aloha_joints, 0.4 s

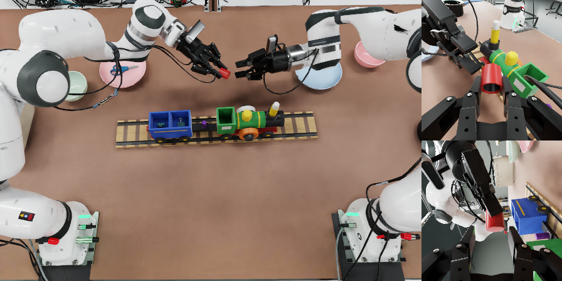R joints -2 39 23 -110 85 103 -49, 496 -79 200, -23 97 0, -12 -3 -99, 48. L joints -13 48 -23 -81 -54 107 115, 492 -17 196, -52 -77 -37, -84 53 10, 32. Camera -94 16 1035, 36 1 -93, -1 -100 -1
[-0.226, 0.843, -0.405, -1.422, -0.947, 1.874, 2.004, 0.36, -0.040, 0.681, 0.401, -1.912, 1.486, 1.802, -0.861, 0.54]

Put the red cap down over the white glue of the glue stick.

[-0.219, 0.862, -0.411, -1.400, -0.963, 1.860, 2.025, 0.00, -0.040, 0.682, 0.401, -1.910, 1.486, 1.802, -0.861, 0.55]
